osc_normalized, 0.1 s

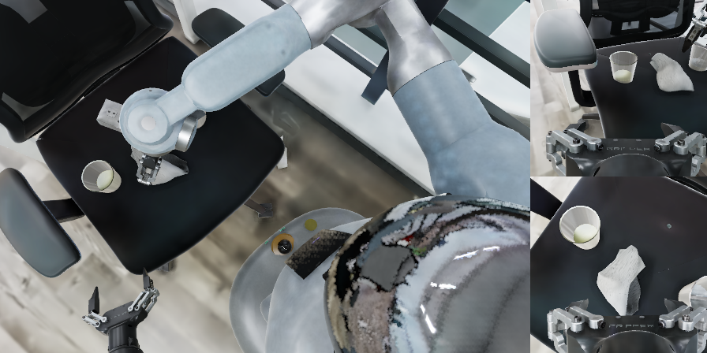R 458 102 587, 22 14 -97, 53 -85 0, 103. L 300 320 568, 78 -24 -58, -29 -96 0, 104. Camera 138 57 1385, 16 -13 -98, -63 -78 0

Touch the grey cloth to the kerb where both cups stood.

[0.019, 0.014, -0.064, 0.004, -0.004, 0.002, -1.00, 0.000, 0.000, 0.000, 0.000, 0.000, 0.000, -1.00]
